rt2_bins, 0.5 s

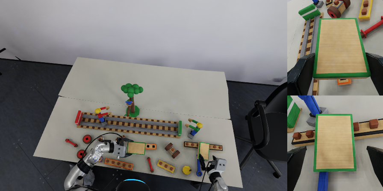R 269 -369 55, 89 15 -43, 2 -96 -28, 79. L 268 51 116, 20 -85 -49, -90 3 -42, 64. Camera 49 -21 1073, 49 3 -87, 9 -100 1

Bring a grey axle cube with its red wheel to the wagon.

0 139 133 119 128 123 127 8 128 128 128 128 128 128 185
